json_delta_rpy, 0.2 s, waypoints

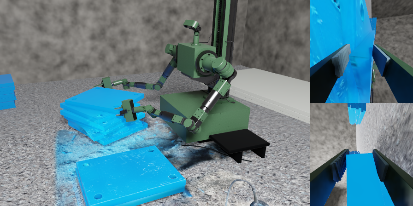R 633 -723 219, 98 0 -20, -20 -1 -98, 45. L 571 -90 223, 62 -73 -28, 14 -25 96, 42. Camera 938 1742 965, -32 -88 -34, -94 34 0

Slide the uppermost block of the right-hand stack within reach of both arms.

{"right": {"position": {"x": -11.0, "y": -0.8, "z": 3.0}, "rotation": {"roll": 0.5, "pitch": -0.1, "yaw": -1.0}, "grip": 0.00}, "left": {"position": {"x": -0.7, "y": 0.3, "z": 1.1}, "rotation": {"roll": -0.5, "pitch": -0.5, "yaw": -1.6}, "grip": 0.00}}
